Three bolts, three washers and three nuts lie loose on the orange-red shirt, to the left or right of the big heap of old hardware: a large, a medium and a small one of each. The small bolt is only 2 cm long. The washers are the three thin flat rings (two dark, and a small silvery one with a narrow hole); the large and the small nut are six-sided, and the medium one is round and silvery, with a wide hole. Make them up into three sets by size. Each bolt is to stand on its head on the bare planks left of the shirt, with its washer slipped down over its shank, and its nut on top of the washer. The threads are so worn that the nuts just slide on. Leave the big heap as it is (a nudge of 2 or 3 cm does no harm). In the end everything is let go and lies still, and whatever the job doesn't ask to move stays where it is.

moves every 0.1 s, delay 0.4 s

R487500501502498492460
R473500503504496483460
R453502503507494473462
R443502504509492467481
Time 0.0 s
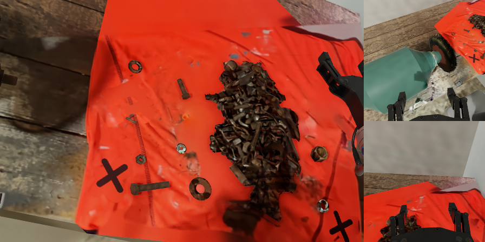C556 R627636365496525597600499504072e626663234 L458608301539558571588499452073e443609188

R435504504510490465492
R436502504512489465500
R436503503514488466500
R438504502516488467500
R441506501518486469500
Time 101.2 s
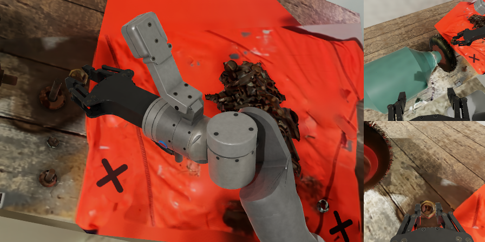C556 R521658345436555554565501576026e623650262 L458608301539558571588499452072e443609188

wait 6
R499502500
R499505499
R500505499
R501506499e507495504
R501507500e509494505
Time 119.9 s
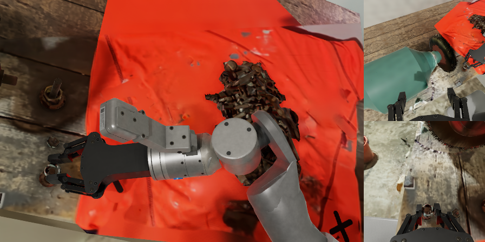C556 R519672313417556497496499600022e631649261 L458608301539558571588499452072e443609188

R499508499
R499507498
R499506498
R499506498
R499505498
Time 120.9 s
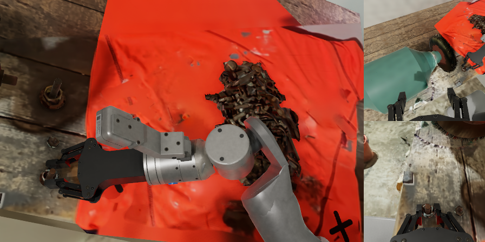C556 R519677313417556497496500600022e631650259 L458608301539558571588499452072e443609188

R498499499
hold
hold
hold
hold
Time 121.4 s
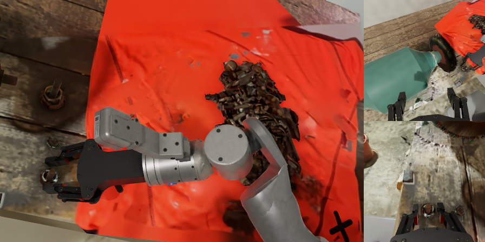C556 R519677313418557497496500600034e631650260 L458608301539558571588499452072e443609188

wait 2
R506494500
R513488501
R519480503
R522476503
R525470503
R527466503
R522471504
R517478503e519485506
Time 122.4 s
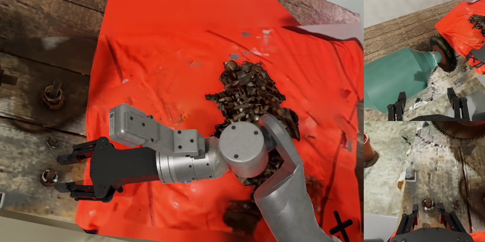C556 R524672312418557496496500600034e635649260 L458608301539558571588499452072e443609188

R509488501e514488505
R505497502
hold
hold
hold
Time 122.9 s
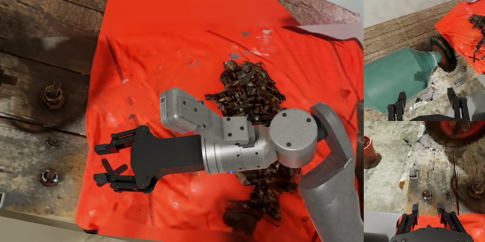C556 R534660313417556497496500600034e643644261 L458608301539558571588499452072e443609188

hold
hold
hold
hold
hold
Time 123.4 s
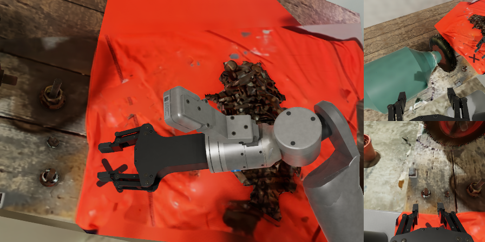C556 R534659313418557497496500600034e644643262 L458608301539558571588499452072e443609188

hold
hold
hold
hold
hold
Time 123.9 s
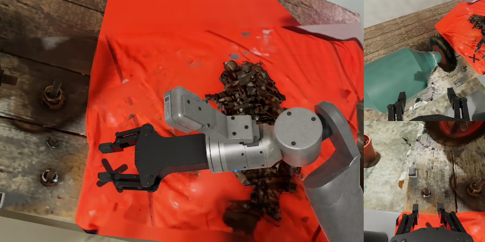C556 R534659313418557497496500600034e644643262 L458608301539558571588499452072e443609188

done
